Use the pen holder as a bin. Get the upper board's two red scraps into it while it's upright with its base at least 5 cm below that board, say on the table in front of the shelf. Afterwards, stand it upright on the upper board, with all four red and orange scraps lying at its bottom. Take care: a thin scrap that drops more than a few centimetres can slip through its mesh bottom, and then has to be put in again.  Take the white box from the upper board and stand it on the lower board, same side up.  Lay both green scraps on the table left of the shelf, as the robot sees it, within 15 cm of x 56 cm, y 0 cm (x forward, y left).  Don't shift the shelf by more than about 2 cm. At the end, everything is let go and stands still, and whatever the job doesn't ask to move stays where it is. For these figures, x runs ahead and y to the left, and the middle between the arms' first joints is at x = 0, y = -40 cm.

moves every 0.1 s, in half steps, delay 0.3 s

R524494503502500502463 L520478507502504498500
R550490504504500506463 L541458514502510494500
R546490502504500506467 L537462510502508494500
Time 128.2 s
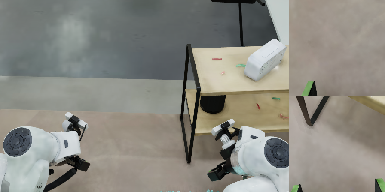C545 R561747419484586549582484554088e603636295 L446746425519586548585510449087e397637302

R538490498502498506477 L531466511500508496500
R542488502504498506486 L537460512502510496500
R544490504504498504495 L537462512502508494500
R540490500504498504500 L533464510500508496500
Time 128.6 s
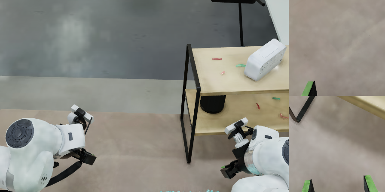C545 R569746419482584551583486554060e607636293 L453740427524584548583508444087e396637302

R540488502502500506500 L537460512502510496500
R542490502502500506500 L537462510502508494500
R540490500502498506500 L533468512502508494500
R542490502504498506500 L537464514502510494500
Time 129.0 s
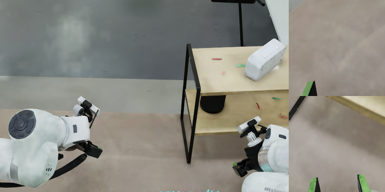C545 R578744420479582553583487554051e613636291 L460732429529583548579507439087e395637303

R542492504 L539462514502508496500
R538490500504498506500 L535466512500508496500
R540490502504498506500 L537462514502510496500
R544492504504500506500 L535466512502508494500
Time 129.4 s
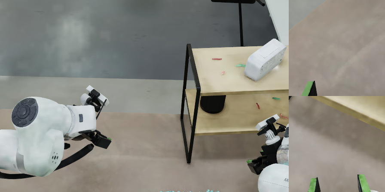C545 R590741421476580555584488554051e621638288 L469722432537581547575504434087e395637304

R540488502502498506500 L533466514502508496500
R542488504502498506500 L539462514502510496500
R542490504 L539462512502508494500
R538490500504498506500 L535466514500508496500
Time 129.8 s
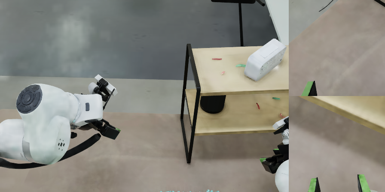C545 R597740421473578557584490554051e626640285 L475716434541579546572503430087e395637306

R542490504504498506500 L537462516502510494500
R540490504504500506500 L537462512502508494500
R540488502502498506500 L535466514502508496500
R544490504504498504500 L537464514502510496500
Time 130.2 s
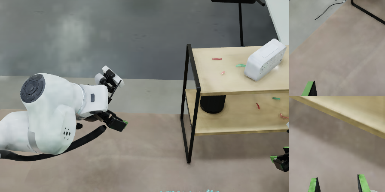C545 R606738422470576558584491554051e631642282 L482708437546577544567502426087e397637309

R542492504 L537462512500508496500
R538488502504498506500 L535466514500508496500
R542490504504498506500 L539460516504510494500
R540490504 L537462512502508494500
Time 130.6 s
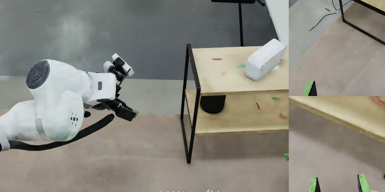C545 R617735423467572561584493554051e637645279 L491699439552574542562500421087e399637312

R540488502502498506500e514510491 L533466514502508496500
R544488506502500506500 L539460514502510496500
R542492504 L537462512502508494500
R540490502504498504500 L535468514502508496500
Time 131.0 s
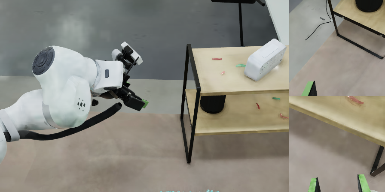C545 R624733423464570562584494554051e641648277 L498692442557572540558500418087e403637315

R544490504504498506500 L539462516502510494500
R542492504504498506500 L537462510500508494500
R542488506504496506500 L535466516502508496500
R546488508504498504500 L541462516504510496500
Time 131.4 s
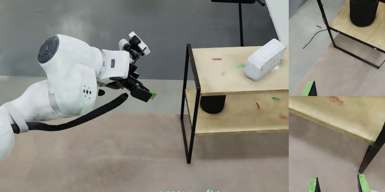C545 R635732424463567564584496554051e643650275 L506684444562569537552499415087e406638318

R538492506 L537466510502508496500
R539488510504494506500 L533474514500508496500
R543486520504490508500 L535472514502510494500
R556480537505482512500 L547464518504512492500
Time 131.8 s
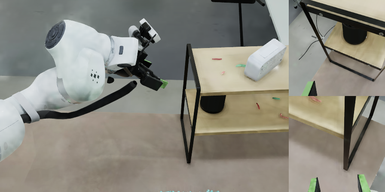C545 R643729425460564565584497555051e647652275 L513677446566566535547499412087e410639322

R546480546507476512500 L547474518502510494500
R525484561506472508500 L543482516502510494500
R515486563504468508500 L543480516502512494500
R505486566502466508500 L545486518502512494500
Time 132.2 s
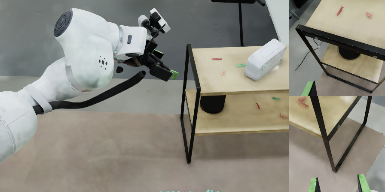C545 R653726431448559562577500564051e656658281 L522671449571563531541499409087e416642327

R501486566504466508500 L545488518504510494500
R495490566504464506500 L545490518504510494500
R495490566502464506500 L545494514502512494500
R499488562502468506500 L543498516502510494500
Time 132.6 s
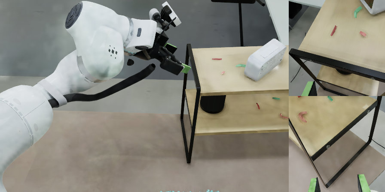C545 R654723442434554552562501578051e665665296 L530669452576560526534499406087e422645333

R499490552502474504500 L537496516502508494500
R502494536502480502500 L529496511502506496500
R503496520500488502500 L514496505
R503498518500490502500 L512498505502504498500
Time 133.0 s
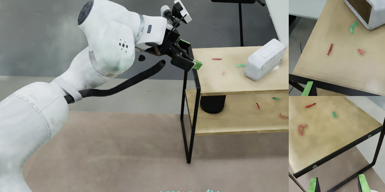C545 R652721455421550535541501591051e671677316 L539668455580556522527499404087e427650339

R501498516500490502500 L514496503
R499496522500490502500 L514498507500504498500
R499498520500490502500 L512498505
R501498514500492500500 L510498504500504498500
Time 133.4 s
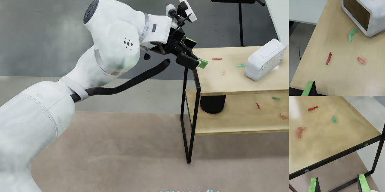C545 R652720460417548528532501595051e670683327 L542668456581555520525500403087e430652342

R503498512502492500500 L510498504
R501498514502492500500 L510498504502504498500
R501500514500492502500 L510498504
R502502510 L506498502
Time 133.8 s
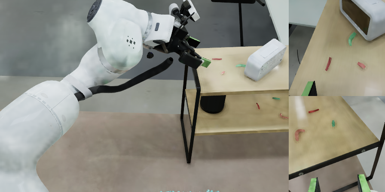C545 R651719464415547522526500597051e668688337 L545668457582554518522500403087e432655344

hold
R502500498
hold
hold
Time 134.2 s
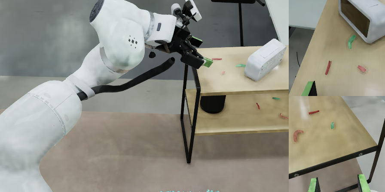C545 R651719466414547520522500598051e666691342 L546668457582554518521500402087e432656345

hold
hold
hold
R476500501502502506474 L514504503500498496460
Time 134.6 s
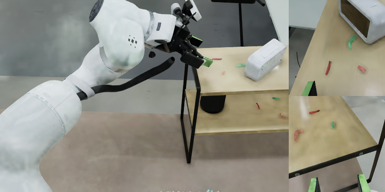C545 R651719466414547519522500598051e666691341 L546668457583554518521500402087e432656345

R452498504503502512474 L528510507500496494460
R440498505503502514478 L538514508502494494460
R444496505503502514487 L538512508502494496460
R444496507505504514500 L534508506502494496465
R444504507503504516500 L532510508502494496475
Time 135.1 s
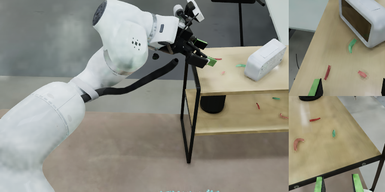C545 R644719466412542520523500597033e668691339 L550669458584551519523499403069e434657346

R450508506503502514500 L530510507502494496485
R460506508505500512500 L526506505502494496494
R468506510502500508500 L520504505
R482502505 L512504503
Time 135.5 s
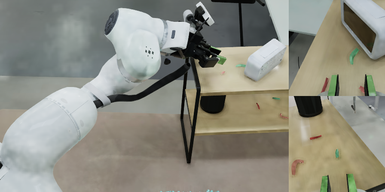C545 R633719468408533523524501597025e670691335 L557672459584549523526499404031e438661347

R486502505502502504500 L510504504502498498500
R486502505502502506500 L510502504
R482506505502500506500 L512504501
R486506505500500506500 L510504502500498500500
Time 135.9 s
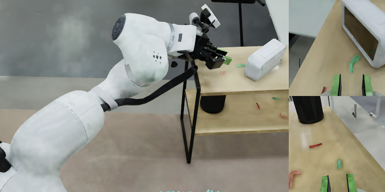C545 R627721469407528523524500597025e671693335 L561673460585547525528499404029e440663348

R488502507 L508502504500496498500
R486502505500500504500 L510502502
R486502505502500506500 L510504502
R492502504 L506500502
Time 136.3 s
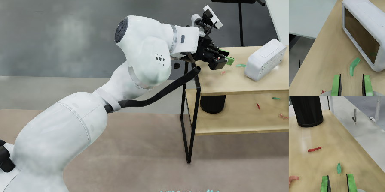C545 R624722470406525524525501597025e671694335 L563674461585546526530499405029e441664349

hold
hold
hold
hold
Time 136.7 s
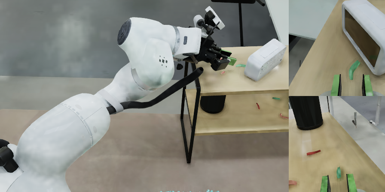C545 R622722470405522524524500597025e671696336 L564674461585546526530499405029e442665349

hold
R482508505 L516512505
R466512510 L530522509
R464514510 L533522510
R476510507 L522514509
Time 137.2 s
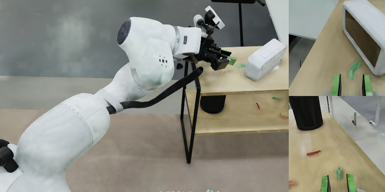C545 R622722470405522524524500597025e671696336 L564674461585546526530499405029e442666349

R488506503 L514506505
R486506503 L514510505
R484506505 L514512505
R490504504 L510506504502500500500
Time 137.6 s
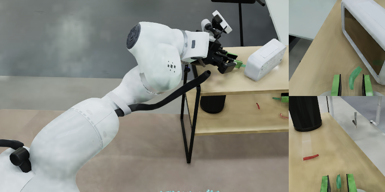C545 R616725472405522524524500597025e670696337 L570678463585546527531499405029e446672352

R492504502 L506504502
R490506502 L508508502
R486508505 L508512504
R490506504 L508508504
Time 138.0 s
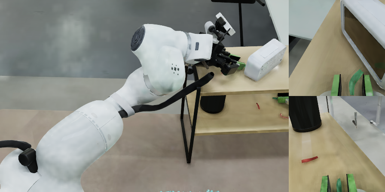C545 R613725473405522524524500597025e670696338 L572680463585546527531500405029e448675354

R496504502 L504508502
L500508500
R500504500500500498477 L500510500498500500471
R500504500500500498477 L500510500498500500471
